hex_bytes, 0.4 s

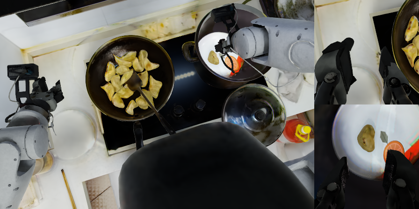R 236 793 363, -12 92 36, 95 0 30, 44. L -323 701 193, -7 67 74, 100 0 9, 29. Camera 995, 0 98 18, 100 0 0

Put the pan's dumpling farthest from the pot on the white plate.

8B54CB60981C74F7C2A16800800800800800800C0C
